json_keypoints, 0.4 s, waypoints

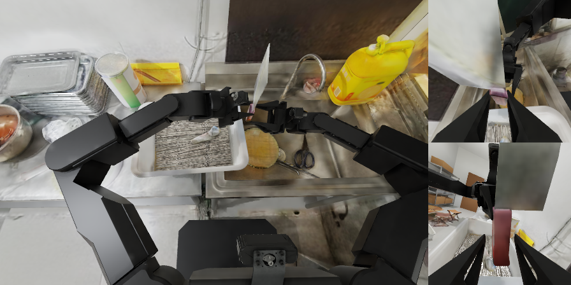R 465 -46 256, 4 97 24, 93 -13 35, 51. L 454 -19 297, 21 -90 -37, -93 -7 -37, 29. Camera 128 90 750, 43 -1 -90, -1 -100 1
{"right": {"points": [459.9, -162.7, 226.8, 431.8, -41.9, 243.5, 497.9, -50.9, 268.3]}, "left": {"points": [428.2, 89.2, 341.6, 431.3, -21.1, 288.4, 476.7, -17.7, 306.4]}}

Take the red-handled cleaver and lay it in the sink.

{"right": {"points": [458.1, -152.1, 229.7, 448.2, -33.7, 253.1, 477.5, -37.6, 263.9]}, "left": {"points": [428.2, 89.2, 341.7, 444.7, -20.1, 293.8, 463.2, -18.7, 301.1]}}
